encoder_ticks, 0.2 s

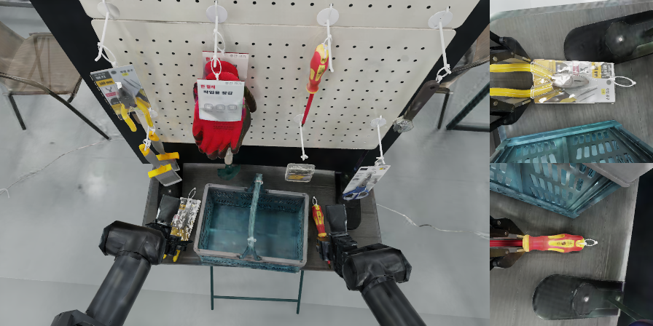R joints -47 -11 54 -36 -55 42 -11, 571 -160 23, 41 8 -91, 20 -98 0, 13. L joints -46 20 -41 -37 38 60 -4, 524 297 22, 22 -4 -98, -15 -99 0, 53. Camera 302 54 1060, 44 4 -90, 9 -100 -1
1513,1927,2664,1642,1423,2525,1926,13,1530,2271,1586,1624,2478,2726,1997,53

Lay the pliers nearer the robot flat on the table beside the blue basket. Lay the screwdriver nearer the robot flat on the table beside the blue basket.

1511,1929,2663,1648,1423,2528,1932,36,1531,2272,1587,1619,2479,2730,1999,68
